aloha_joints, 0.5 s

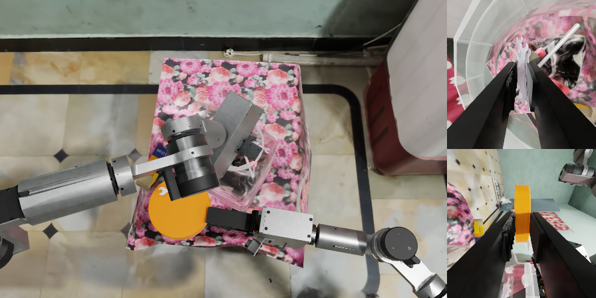R joints 129 -65 -108 -87 -57 -41 1, 340 -54 217, 17 98 -2, 1 1 100, 19. L joints -18 101 -4 -35 -74 59 52, 495 -111 195, 27 -30 -92, -75 52 -39, 13. Camera 240 -89 917, 31 3 -95, 1 -100 -3
[-0.307, 1.760, -0.077, -0.620, -1.289, 1.032, 0.902, 0.18, 2.251, -1.129, -1.876, -1.521, -0.992, -0.713, 0.015, 0.27]

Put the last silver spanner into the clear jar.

[-0.328, 1.729, -0.082, -0.693, -1.275, 1.068, 0.851, 0.16, 2.251, -1.129, -1.876, -1.521, -0.992, -0.713, 0.015, 0.00]
